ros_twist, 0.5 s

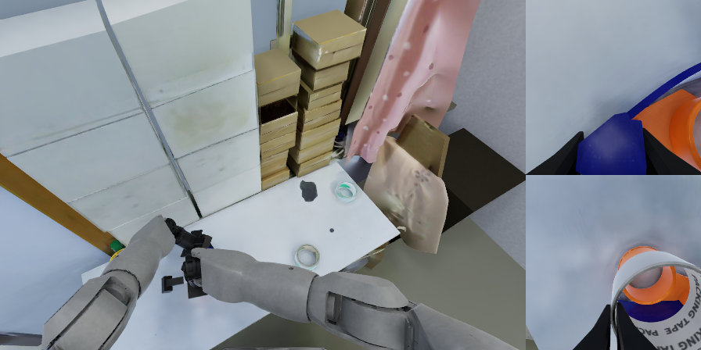R 345 265 122, -4 19 -98, 97 23 0, 5. L 478 258 46, -17 -62 -76, -97 25 1, 43. Base. Camera 160 62 1031, 57 -1 -82, 0 -100 1

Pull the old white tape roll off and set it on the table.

right_twist: {linear: {x: 0.030, y: -0.144, z: 0.003}, angular: {x: -0.03, y: -0.02, z: 0.00}}
right_gripper: {position: 0.000}
left_twist: {linear: {x: 0.000, y: 0.000, z: 0.000}, angular: {x: 0.00, y: 0.00, z: 0.00}}
left_gripper: {position: 0.035}
cmd_vel: {linear: {x: 0.000, y: 0.000}, angular: {z: 0.000}}
